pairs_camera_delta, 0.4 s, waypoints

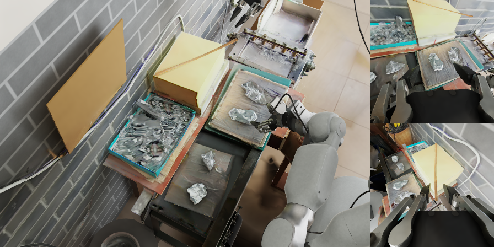R 181 -370 1390, -58 66 47, -49 -75 44, 35. L 257 -33 1319, -44 -14 89, 66 -71 22, 83. Camera 1301, 0 -51 -86

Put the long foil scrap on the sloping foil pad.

R: position x=+0 y=+0 z=+0 rotation rx=-0.1 ry=+0.0 rz=-0.1 grip=+1 | L: position x=+1 y=-1 z=-3 rotation rx=+0.1 ry=+0.0 rz=+0.1 grip=+1
